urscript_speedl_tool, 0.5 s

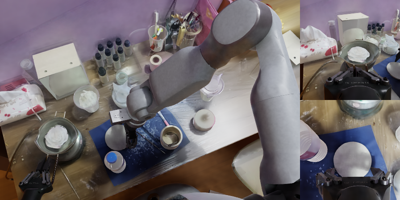R -101 990 246, -28 96 -8, -28 0 96, 93. L -332 853 135, -1 53 85, 100 0 1, 7. Camera 999, 0 93 37, 100 0 0

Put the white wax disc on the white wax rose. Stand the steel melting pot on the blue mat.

speedl(in_tool([-0.019, 0.015, -0.170, 0.00, 0.00, 0.00]), a=5) # right
rq_move(126) # right
speedl(in_tool([0.084, 0.036, -0.038, -0.22, -0.01, 0.12]), a=5) # left
rq_move(255) # left
